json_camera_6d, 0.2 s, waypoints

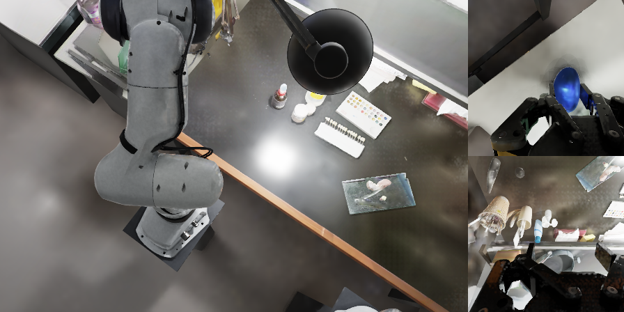R 591 122 619, 28 -12 95, -82 -54 18, 88. L -282 -291 1323, 0 28 96, -93 34 -10, 42. Camera 1206, 0 -29 -96
{"right": {"position": [0.591, 0.122, 0.619], "rotation": [-0.494, 0.834, 0.247, -0.823, -0.540, 0.176], "gripper": 0.088}, "left": {"position": [-0.282, -0.291, 1.323], "rotation": [0.357, 0.895, -0.266, -0.934, 0.343, -0.102], "gripper": 0.042}}

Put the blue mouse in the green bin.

{"right": {"position": [0.591, 0.122, 0.619], "rotation": [-0.494, 0.834, 0.247, -0.823, -0.540, 0.176], "gripper": 0.088}, "left": {"position": [-0.281, -0.297, 1.297], "rotation": [0.357, 0.894, -0.270, -0.934, 0.342, -0.104], "gripper": 0.001}}
